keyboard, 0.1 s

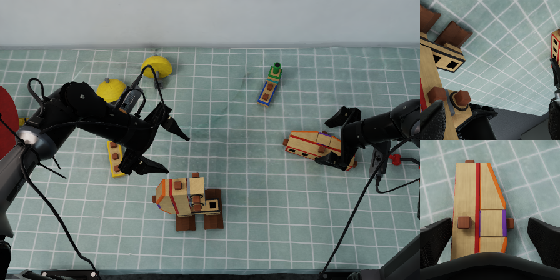R 283 825 355, -47 86 18, 34 -1 94, 98. L -76 668 268, 64 77 -5, 55 -41 73, 69. Camera 852, 0 92 40, 100 0 0

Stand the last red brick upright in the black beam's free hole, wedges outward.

R> a1 f1
